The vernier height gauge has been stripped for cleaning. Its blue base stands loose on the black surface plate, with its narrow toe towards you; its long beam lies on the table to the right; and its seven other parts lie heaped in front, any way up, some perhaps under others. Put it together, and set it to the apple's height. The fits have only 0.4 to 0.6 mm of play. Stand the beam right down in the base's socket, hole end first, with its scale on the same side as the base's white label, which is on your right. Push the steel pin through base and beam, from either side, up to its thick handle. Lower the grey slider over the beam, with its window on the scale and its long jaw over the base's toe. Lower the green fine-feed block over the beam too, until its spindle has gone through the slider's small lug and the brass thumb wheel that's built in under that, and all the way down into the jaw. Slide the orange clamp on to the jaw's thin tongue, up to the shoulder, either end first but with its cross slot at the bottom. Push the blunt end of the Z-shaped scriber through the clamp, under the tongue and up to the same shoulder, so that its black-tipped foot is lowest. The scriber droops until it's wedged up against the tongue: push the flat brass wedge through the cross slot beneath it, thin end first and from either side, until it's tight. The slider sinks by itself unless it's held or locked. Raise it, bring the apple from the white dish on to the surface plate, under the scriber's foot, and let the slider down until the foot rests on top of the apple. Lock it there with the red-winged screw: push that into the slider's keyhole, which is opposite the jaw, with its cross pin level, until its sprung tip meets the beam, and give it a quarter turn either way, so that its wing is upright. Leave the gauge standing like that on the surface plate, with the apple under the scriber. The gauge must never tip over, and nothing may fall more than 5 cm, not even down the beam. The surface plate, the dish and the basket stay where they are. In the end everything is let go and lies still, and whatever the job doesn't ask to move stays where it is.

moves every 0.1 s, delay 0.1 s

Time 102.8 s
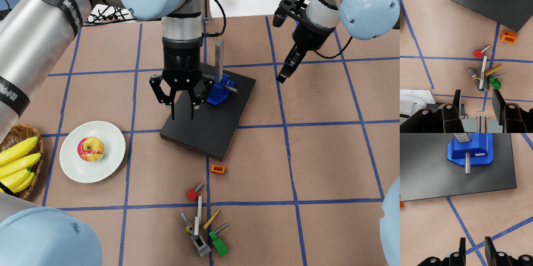C565 R546658365473595485545526585025 L482644326492584447600509498040

L534563436489556505500
L537574422485569506500
L537579412481578508500
L534580407478583510500
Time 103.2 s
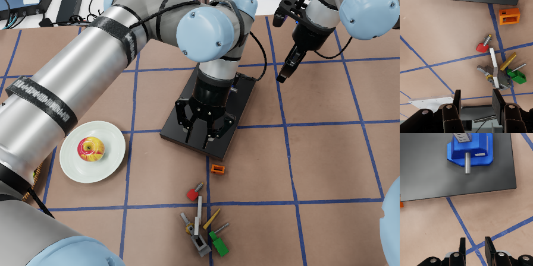C565 R546658365473595485545526585025 L490657313468580449591510459040

L530576407475584512500
L525569413474580513500
L520560422475572514500
L515548436478561514500
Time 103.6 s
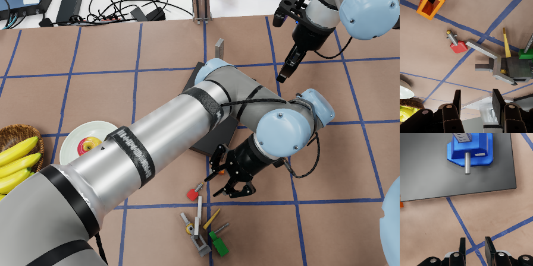C565 R546658365473595485545526585025 L498677289429566474535501406040

L510535453484545511500
L506523469489529508500
L503514482494517505500
L501508491497509503500
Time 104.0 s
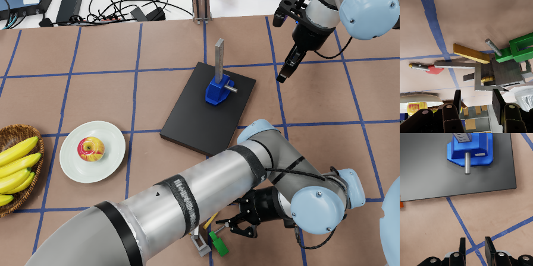C565 R546658365473595485545526585025 L501684278419558493502490401040

L500505496498504502500
L500503498
L500502499
hold
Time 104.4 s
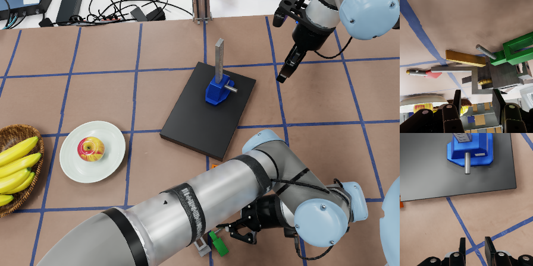C565 R546658365473595485545526585025 L501685277417556496497488401040

hold
hold
hold
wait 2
L494503500501500499488
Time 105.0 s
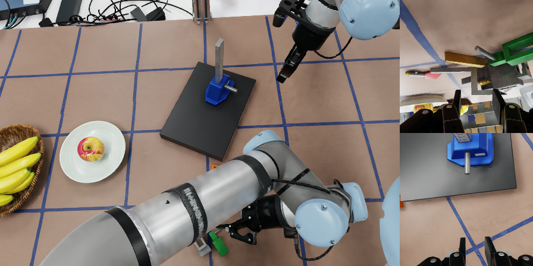C565 R546658365473595485545526585025 L501686277417555496497487401040

L489506499501500499488
L484509499501500499488
L484508499
L482509499
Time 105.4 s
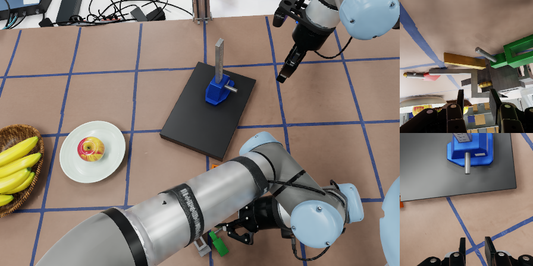C565 R546658365473595485545526585025 L499687276417556496497488401028

L482510499
L480511499
L480512500
L480512500
